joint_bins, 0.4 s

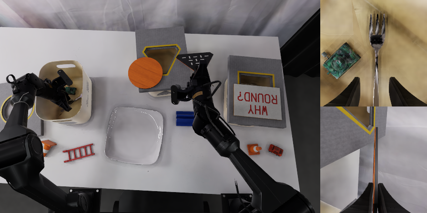R joints 28 99 -75 -68 33 -10, 460 -109 249, 89 -1 -46, 46 5 89, 5. L joints 18 120 -87 -13 58 75, 409 415 58, 13 -12 -98, -73 -69 -2, 35. Camera 148 3 859, 29 2 -96, 4 -100 -1

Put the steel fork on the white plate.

128 128 128 128 128 128 0 128 129 128 128 127 128 85
